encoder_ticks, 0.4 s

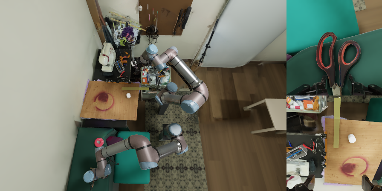R joints 44 -126 110 -95 -70 -42, 378 -276 425, 49 0 -87, -1 100 -1, 88. L joints 109 -41 68 -117 -90 33, 685 587 -1, 0 0 -100, 23 97 0, 42. Camera 284 394 1450, 1 -38 -93, -100 -2 0
2552,617,3299,966,1253,1569,88,3288,1584,2824,713,1029,2423,42

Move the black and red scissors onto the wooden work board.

2552,617,3299,966,1253,1569,88,3289,1580,2823,717,1029,2424,0
